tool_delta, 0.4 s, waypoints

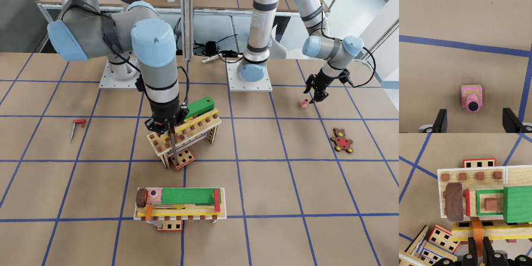R -71 515 300, 1 100 -3, 85 1 53, 11. L 609 736 655, 1 100 0, 15 0 -99, 66. Camera 809, 4 87 50, 100 -4 0

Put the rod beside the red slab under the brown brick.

R500500507500500500489 L500500500500500500499
